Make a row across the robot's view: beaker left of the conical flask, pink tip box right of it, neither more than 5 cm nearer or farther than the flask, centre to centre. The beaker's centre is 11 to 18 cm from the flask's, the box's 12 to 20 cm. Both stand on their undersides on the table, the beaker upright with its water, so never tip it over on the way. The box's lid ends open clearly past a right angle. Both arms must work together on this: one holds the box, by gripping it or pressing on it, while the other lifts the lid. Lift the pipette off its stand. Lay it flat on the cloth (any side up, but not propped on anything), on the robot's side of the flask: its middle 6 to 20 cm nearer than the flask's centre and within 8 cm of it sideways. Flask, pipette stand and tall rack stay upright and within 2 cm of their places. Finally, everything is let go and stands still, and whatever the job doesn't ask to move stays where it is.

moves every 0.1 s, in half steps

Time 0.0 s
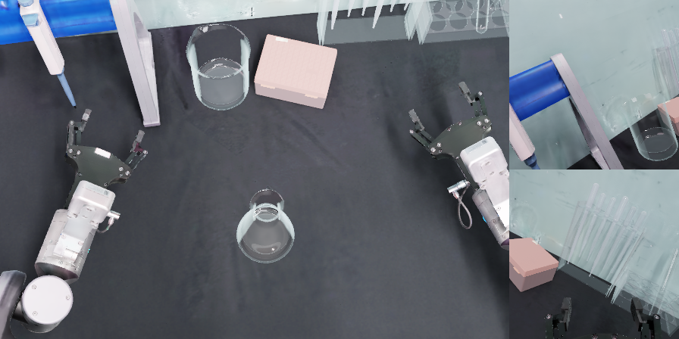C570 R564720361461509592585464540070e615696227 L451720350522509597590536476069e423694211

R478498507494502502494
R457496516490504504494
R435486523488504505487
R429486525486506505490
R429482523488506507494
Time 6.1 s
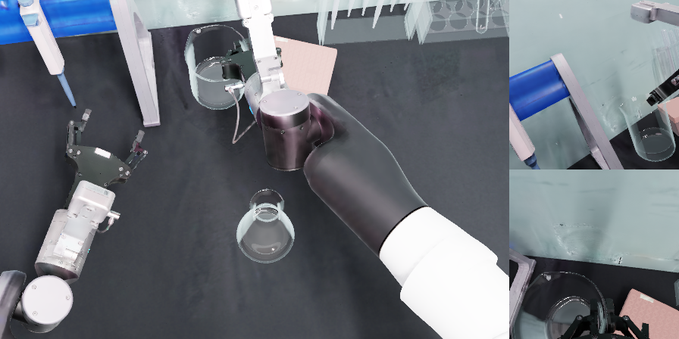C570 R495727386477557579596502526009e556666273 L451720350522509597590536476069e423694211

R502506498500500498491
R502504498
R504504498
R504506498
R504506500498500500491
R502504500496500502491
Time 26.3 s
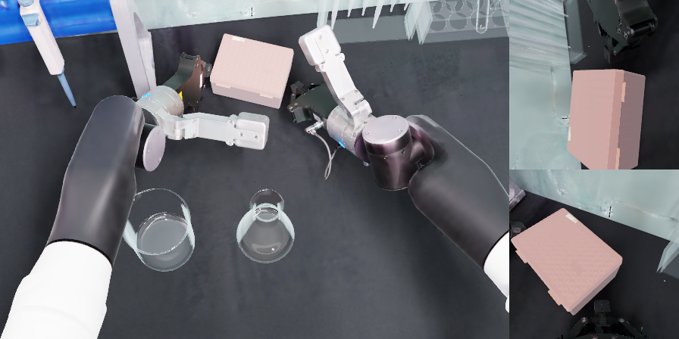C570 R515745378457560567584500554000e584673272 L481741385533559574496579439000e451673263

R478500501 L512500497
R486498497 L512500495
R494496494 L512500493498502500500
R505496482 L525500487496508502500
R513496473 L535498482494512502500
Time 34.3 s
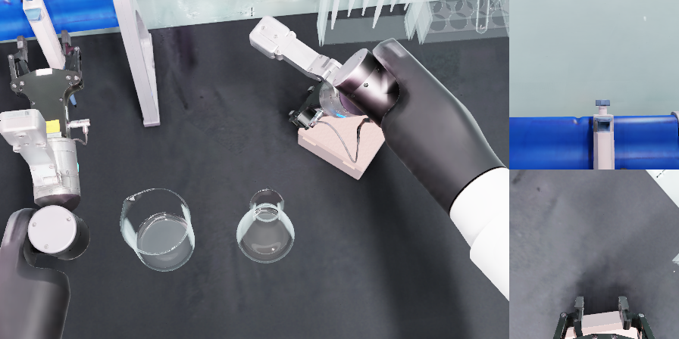C570 R519743370475590537560485578041e570658279 L429701372484485598599500516050e436696231

R551500490492532508500 L502502500498500500461
R553502484492534510500 L502500500500500500473
R553504478494534510500 L502500500500500502487
R549504474495532512500 L502502500500500502488
R547506470493532512500 L502500500500500500488
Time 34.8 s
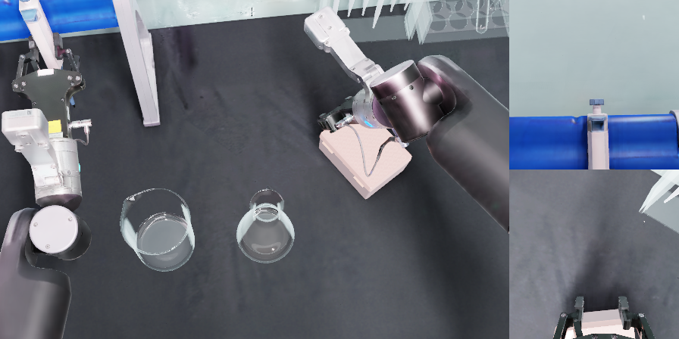C570 R533742366480590539584495554041e589663276 L430701372484486598599500516024e436696231

R546508466494534510500
R544508464494534510500
R540508458493532512500
R540510456493534512500
R536512454493534512500 L500486500
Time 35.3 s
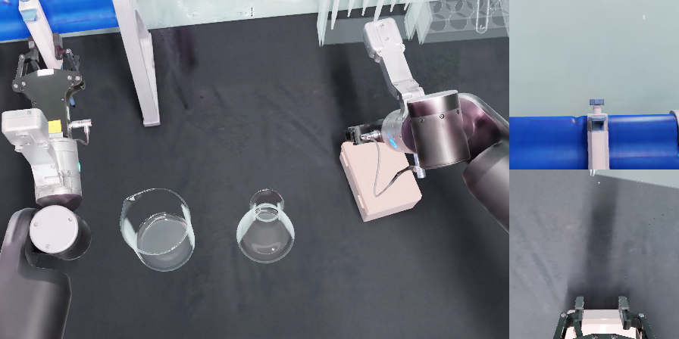C570 R543742359484590541596504528041e600673269 L430701372484486598599500516024e436696231

R532512449493532512500 L500472500
R529514445493532512500 L498462498
R527516443493534512500 L494462498
R521518445494528510500 L497474480
R514518449494522508500 L500484464
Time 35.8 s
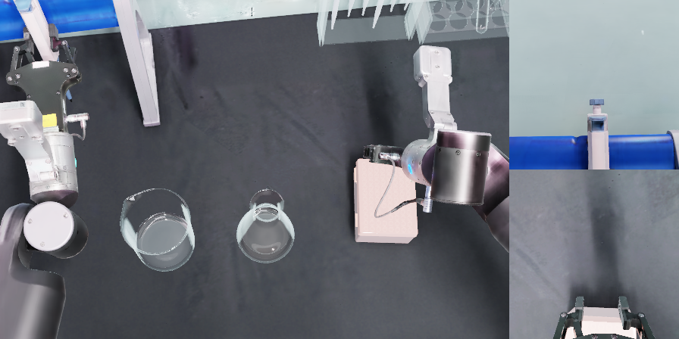C570 R550741348488589544599516496041e609680259 L431694370484486598599500516024e433695228

R510520456494518506500 L502496462
R506520466494510504500 L501496476
R503522472494506502500e512498493 L499496482
R503522476494506502500e512494497 L499494482
R503522476494502500500 L499496482
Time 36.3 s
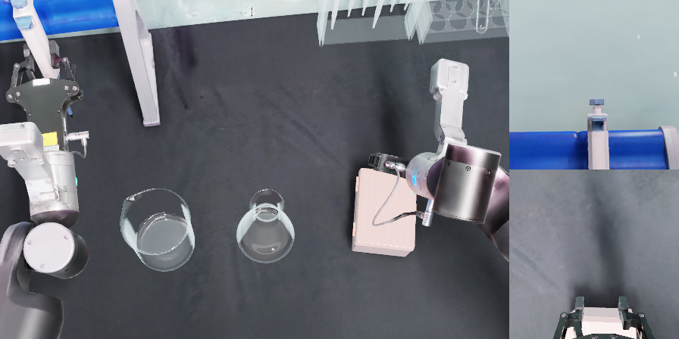C570 R551740344488589545597520486041e612681256 L432693364484486598599500516024e431696222

R503522476494502500500 L499496484
R503522476494504500500 L497498484
R503522476494504500500 L497496484
R503522478494504500500 L497496486
R503522480 L498496492
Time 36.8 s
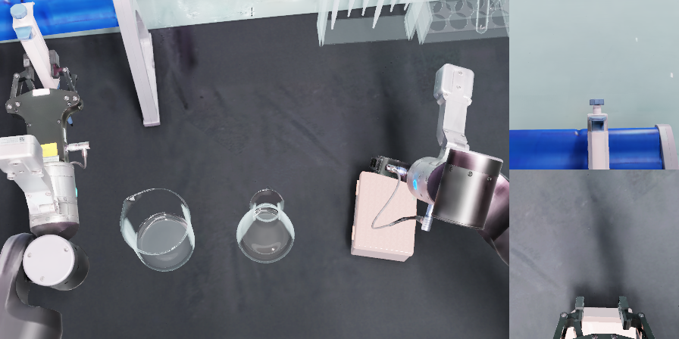C570 R552740343489589545596521483041e613681255 L432693361484486598599500516024e430697219

R503522482e508496498 L496498496
R501522482e506494500 L496498498
R501522484494498498500 L496496500
R501522484 L496496500
R501522484 L496496500
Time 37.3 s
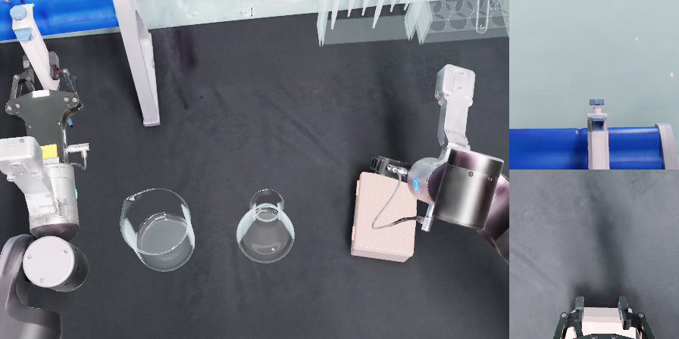C570 R552740342488589544596521482041e613680255 L432693361484486598599500516024e430697218

R501522484 L498496500
R501522484
R501522484
R501522484
R501522484
R500510492 L513504485498506508490
R500500500 L523506469495510514490
R500484508 L536514452491514520490
R499466514 L545516442489516524490
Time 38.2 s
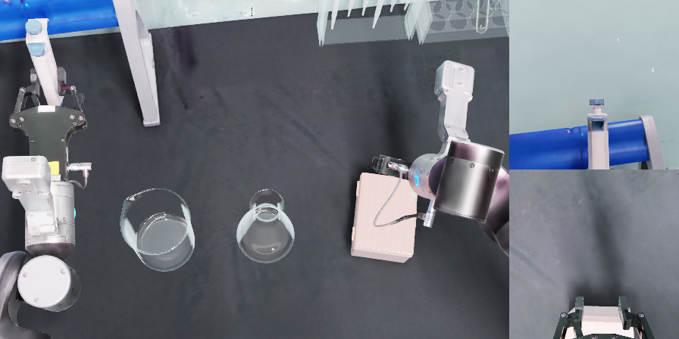C570 R552739342489590541596520482041e613679257 L436693354492488599599511509024e425695212

R497466514 L536516454491512520490
R502470508504496502500e518474509 L536514452493512518490
R502472498506490502500e530470501 L539512442491514522490
R512476501506492498500 L532512449491512520490
R512490497506488500494 L532512449491512520490
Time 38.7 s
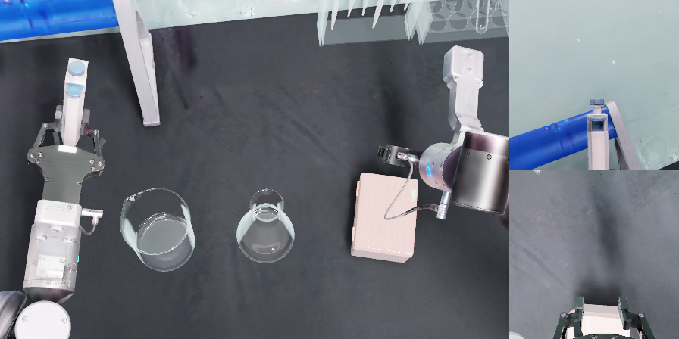C570 R553732344485588544597522489040e617675257 L445695341504494600596529497024e416689201

R510498490510482502494 L537512442491514522490
R517504489508486500500 L532512449491514518490
R515508487506486500495 L532512449491512520490
R513506489508482500495 L537510442491514524490
R515506489506486500500 L530508449493512518490
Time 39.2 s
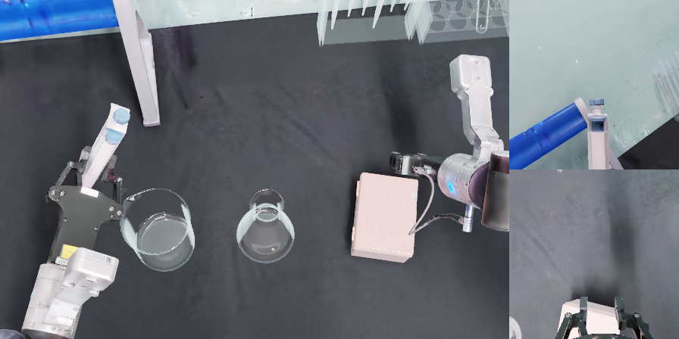C570 R555731342477584549597524505032e625672252 L454696328517503599588545484024e408679194

R515508489506486500495 L530510451493512518490
R513506487508482502500 L537512444491514524490
R515508487506486500500 L530510453491512520490
R517508487506486500495 L532512455493512518490
R513508487508480502495 L538516448493514522490
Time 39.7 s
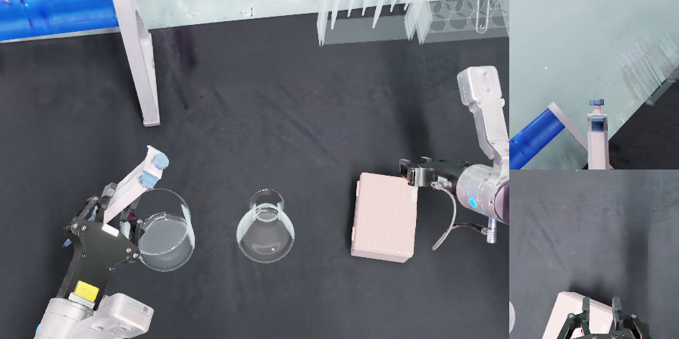C570 R557731340467580551594525522025e630669247 L462698316526513596576559471024e402668191

R515508489506486500500 L534516456491512518490
R517508487506486500495 L536520458491514518490
R513506485508482502495 L544524452491516524490
R517510489506488500500 L538522460491514518490
R515510489506486500495 L542522464493514516490
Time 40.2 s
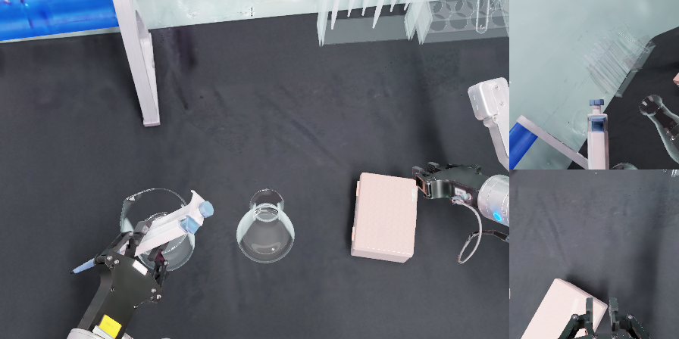C570 R560731338459575551590524537018e635666242 L472702306535524591561568459024e398661191

R513508485508482502500 L548530460493516522490
R517510489506488500500 L540522468493512516490
R517512489506488500495 L539524472493514516490
R513510487508482502495 L549532470493518522490
R515512489506486500500 L543526476493512516490
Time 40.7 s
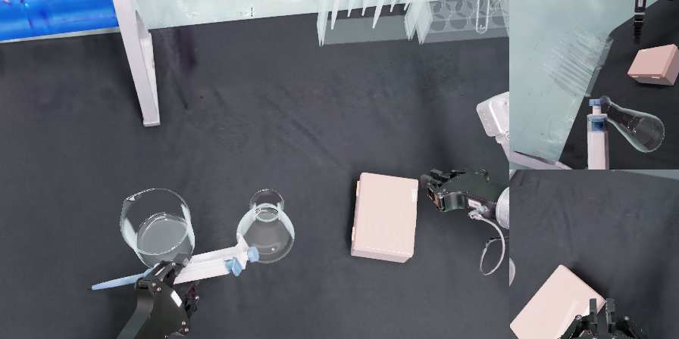C570 R563732335450570550583522552010e639663239 L483710298541536584541575448024e399663193

R515512489506488500500 L545526480495512514490
R511512486508484502500 L555536477493516518490
R515514489506486500500 L549532480493514514490
R513514489506486500500 L549528484495514514490
R509512488508484502500 L553540484493516518490
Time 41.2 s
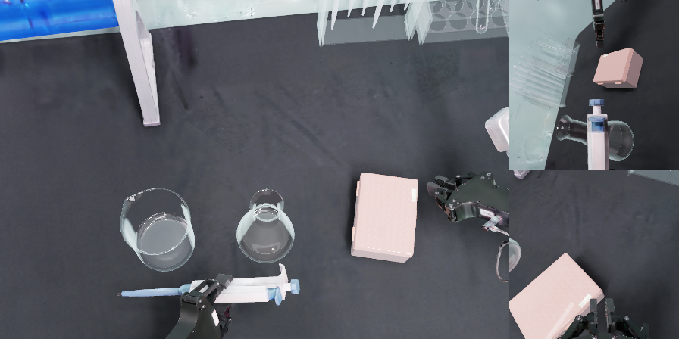C570 R564733333441565548574519564010e640661237 L495718292545547576521577440024e403671197

R511514488506486500500 L551538486493514516490
R511516488506486500489 L551536488495514516490
R508516490508484502490 L555542487495516518490
R508518490506486500500 L551540486493514516490
R507518488506484500500 L551538484493514516490
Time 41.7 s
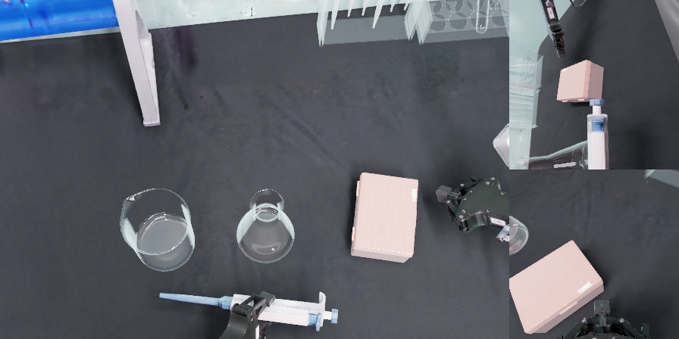C570 R566735331435562544565515574000e640661237 L506727289546557568502575434024e409680204

R501518486508480502500 L555542483493516518490
R502518490506486502500 L547534486495512514490
R500520490508486502500 L530536493498506508490
R499524486510480502500 L520550493498504506490
R499530484510476502500 L510550494
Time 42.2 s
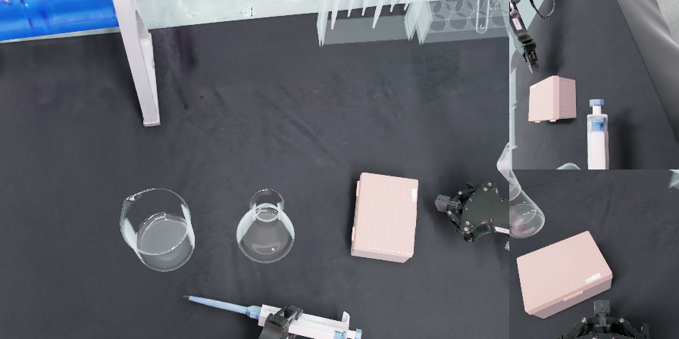C570 R566739328426556537550509586000e639663238 L515738286545565561488573432024e415687211

R497528486510476502500 L504536496
R497528486510478502500 L500530498
R495524488512478503500 L502528496
R496520490510482502500 L502518496
R496516494506486502500 L502510494
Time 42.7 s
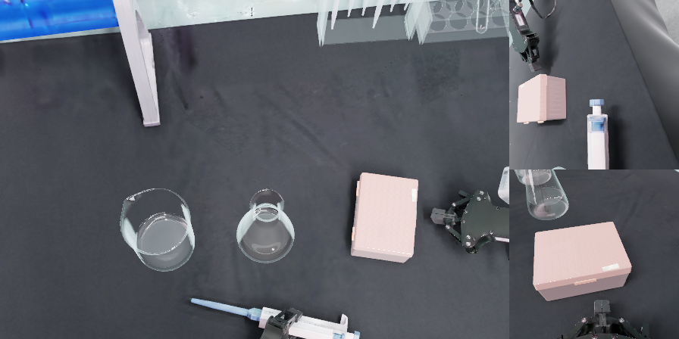C570 R566744325418551527532501595000e635668241 L515744286545565561488573433024e416689210

R498510498502492500500 L502504496498500500516
R498504500 L502504496498500500516
L502504496498500500512
R498502498 L502504498
R498502498
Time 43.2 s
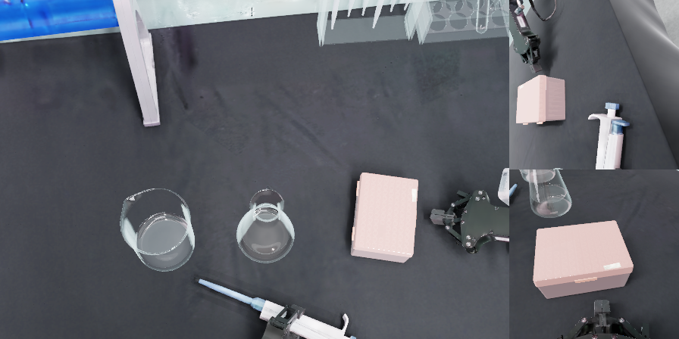C570 R565745325418550526530500595000e634669242 L516744286545565561488572432038e416689210

R498502498
hold
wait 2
L494484492
L489470485
L490448494
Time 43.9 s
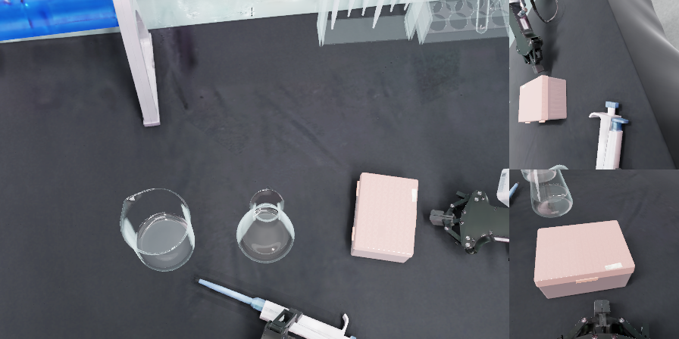C570 R565745325418550526530501595000e634669243 L515741284545566560487571431038e415687210

L492434506
L499436518
L503448518504502500500
L525480525510506502489
L546502534514508505489
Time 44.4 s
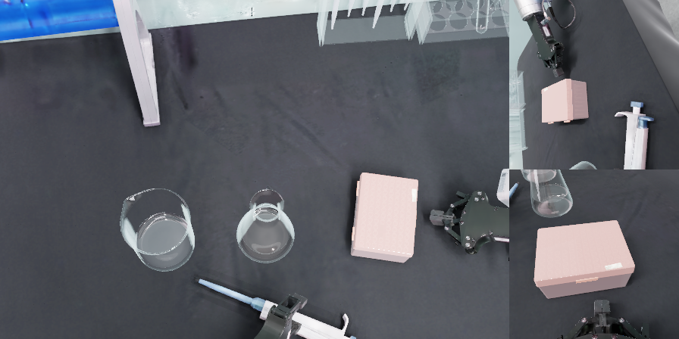C570 R565745325418550526530501595000e634669243 L517731288545564562485574435032e415686215

L559522533514510507480
L562520535514512507486
L547516526510510504491
L547516528512508505489
L553520533514510507491
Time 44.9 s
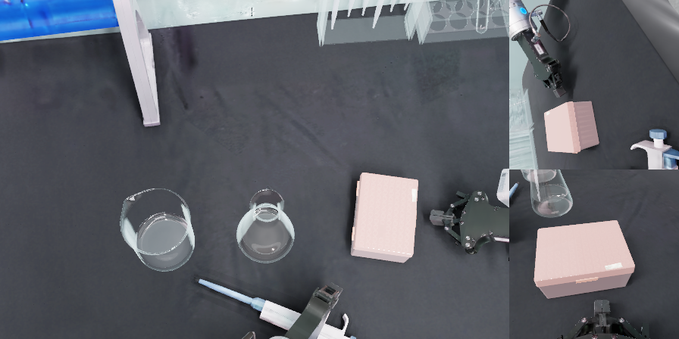C570 R565745325418550526530501595000e634669243 L530736296547560565475579445007e426692224

L547516524510510504500
L541512526510508504496
L539512524510506504500
L537510520508506504500
L529510517508506504500
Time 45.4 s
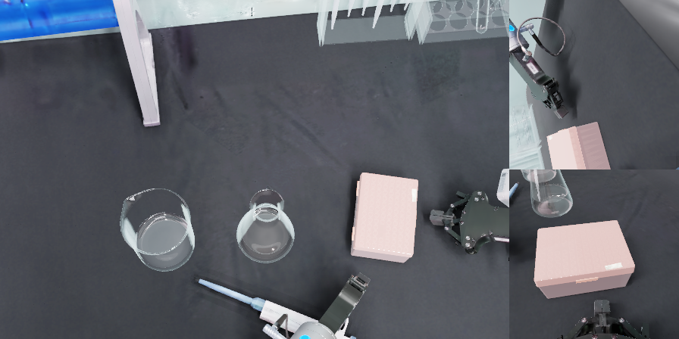C570 R565745325418550526530501595000e634669243 L540740302549557566468582453000e434695230

L519506513506504502500
L516504509504502500500
L516502509504502500500
L514504509504504502500
L514504509
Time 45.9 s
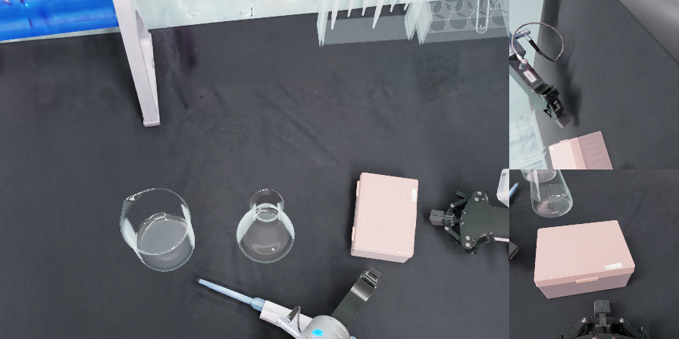C570 R565745325418550526530501595000e634669243 L544741304550556566466583456000e438696232

L514502509504502502500
L514502507
L510502506504502500500
L504500504
hold
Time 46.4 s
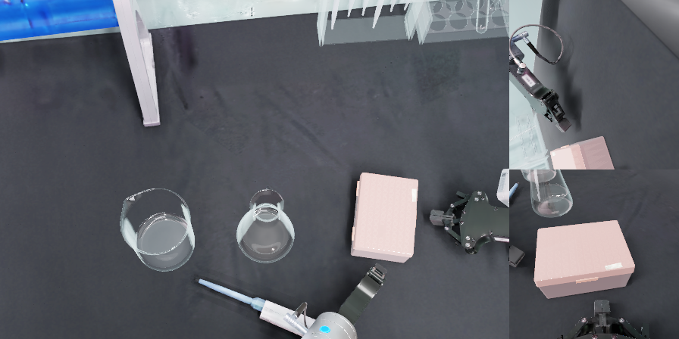C570 R565745325418550526530501595000e634669243 L546742305550555567465584458000e440696233

hold
hold
R486502499502502500500 L506502506
R472506499 L507508512
R466506492 L507510514
R470506495 L507510514
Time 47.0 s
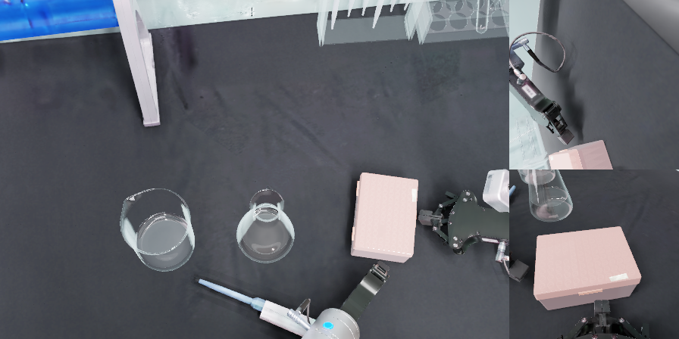C570 R561745325418550527531499595000e633669243 L547744307550555567464584458000e442697234

R478504497 L505506512
R484502497500502502500 L504504510
R490500498 L502500508
R494500496 L500498508
R498494500 L500498506
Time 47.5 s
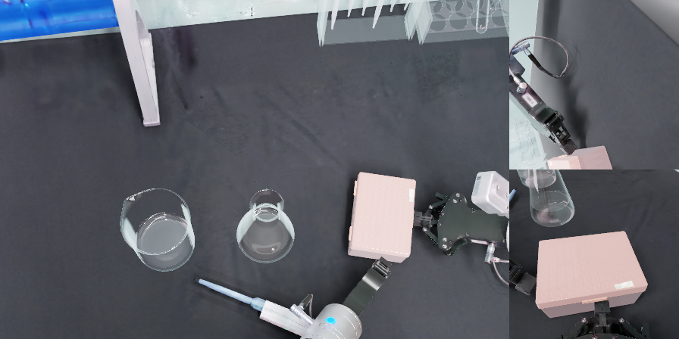C570 R558746325418550527531500595000e633670243 L548745308550555567464584458000e443697234

R498492500 L500498506
R500486502 L500498504
R500480504 L500498504
R500476506 L500498504
R500476506 L500498504
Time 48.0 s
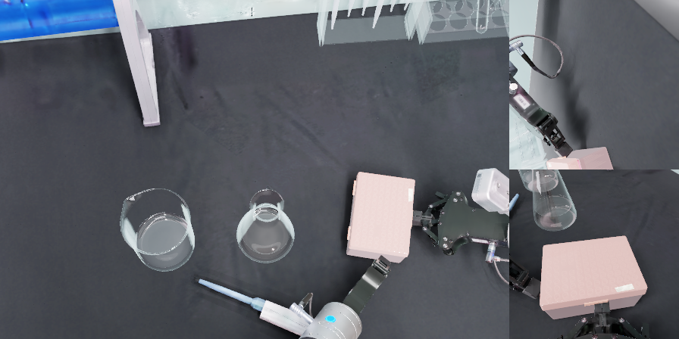C570 R557743324418550527531500595000e634668242 L548745309550555567464584458000e443697234

R498472506 L500498504
R498470508
R492464508
R486458507
R480454507
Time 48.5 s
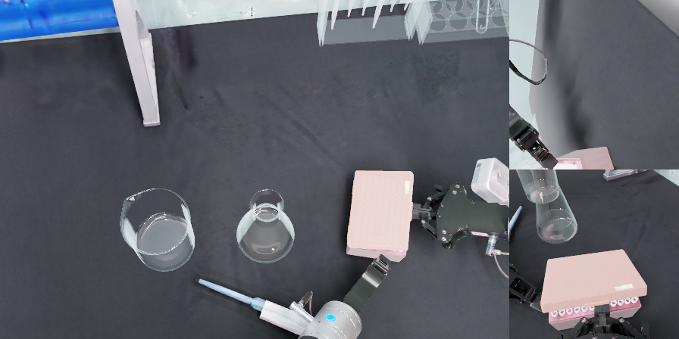C570 R554736325418550527531501595000e636665242 L548745309550555567465584458000e443697234

R480456507 L500500502
R480464507
R482470509502500498500 L500500502
R490480508 L504486502
R498488506 L508472502
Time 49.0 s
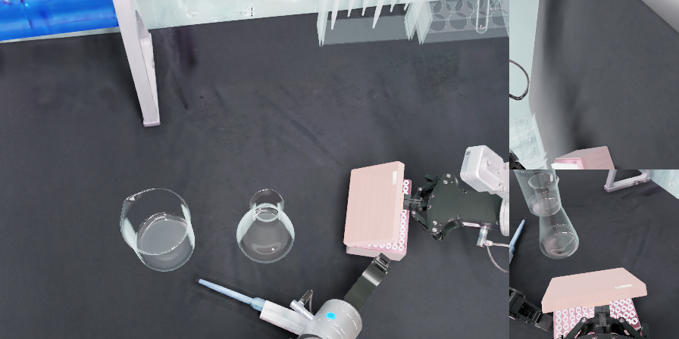C570 R550729326418551527531500595000e636664243 L548745310550555567464583458000e443697235

R502496502 L514462505
R502496502 L514466503
R502496502 L512474503
R502498502 L508484500
L508490504
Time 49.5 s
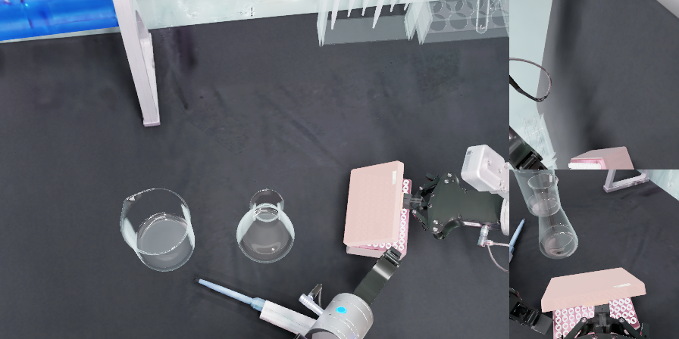C570 R550729326418551527531499595000e637663242 L551738311550555567465584458000e445696238

L510494506
L508498506
L506500508
L506500510
L507500512
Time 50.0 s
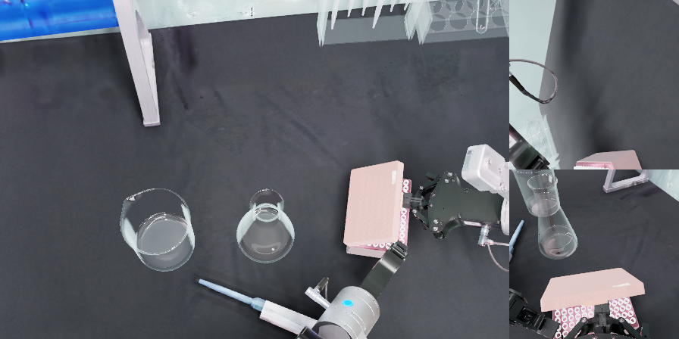C570 R551729326418551527531499595000e637663242 L553737313550554567465584459000e447695239

L504502506
hold
hold
hold
L500506500
L500510500
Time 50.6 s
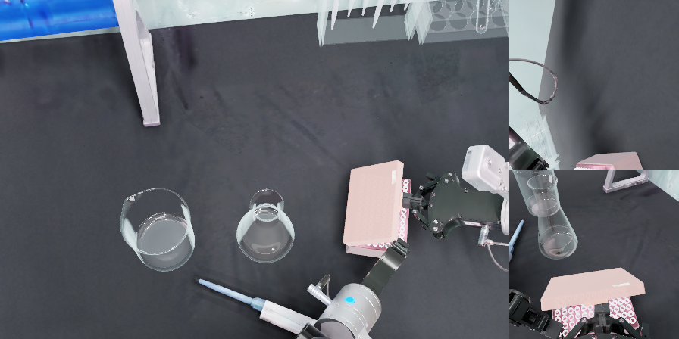C570 R550729326418551527531499595000e637663242 L553737314550554567465584459000e447695239

L500510500
L500512498
L500512498
L500512498
L502512496
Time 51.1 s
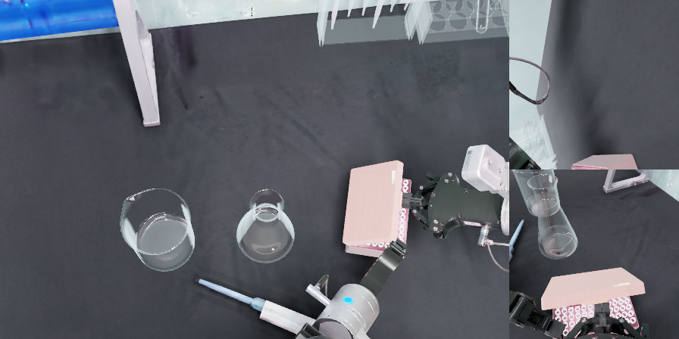C570 R550729326418551527531499595000e637663242 L553740314550554567465584459000e448696239

L502512496
L502512496
L500514496
R496496502498500500500 L498516496
R500500500 L500500500500500500500
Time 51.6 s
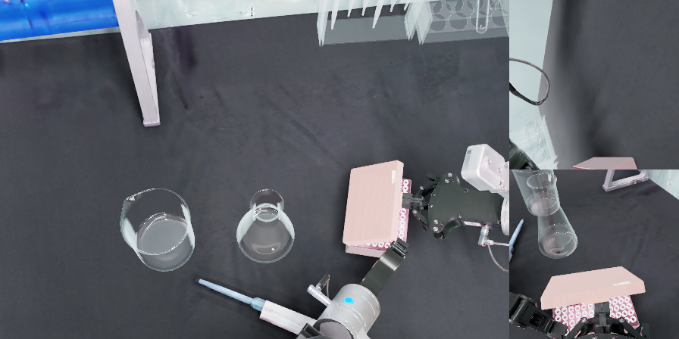C570 R551729326419551527532500595000e637663242 L554740314551553568465585460000e448696238

R500500500
hold
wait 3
R496498500 L500506500
R494496500 L500508500
R488492501500498498500 L500508500
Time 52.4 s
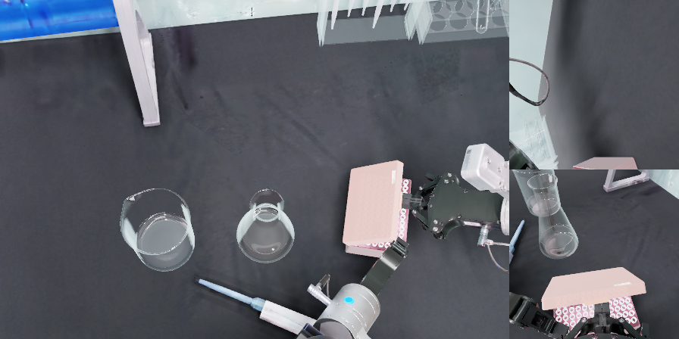C570 R550729326418551527531500595000e636663243 L554740315551553568466585460000e448696238

R484486503 L500508498
R476482507500500498500 L498508498
R470482509498500496500 L498508498
R460480508 L498506498
R457482510500498496500 L498506498
